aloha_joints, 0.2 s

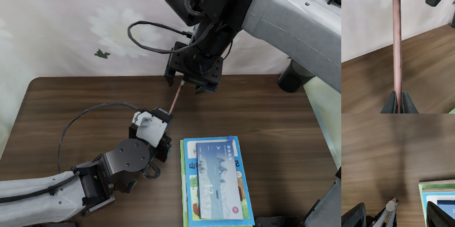R joints 38 114 115 -79 -7 52, 316 -45 200, 8 23 -97, -21 -95 -24, 61. L joints -63 95 30 46 -30 -10, 261 -2 121, 82 -50 -29, -52 -85 -1, 6. Camera 56 -3 565, 45 -2 -89, -2 -100 1
[-1.093, 1.652, 0.518, 0.794, -0.521, -0.167, 0.06, 0.668, 1.983, 2.008, -1.388, -0.125, 0.903, 0.62]

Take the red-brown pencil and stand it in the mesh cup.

[-1.093, 1.652, 0.518, 0.794, -0.521, -0.167, 0.00, 0.662, 2.006, 1.980, -1.354, -0.141, 0.910, 0.61]
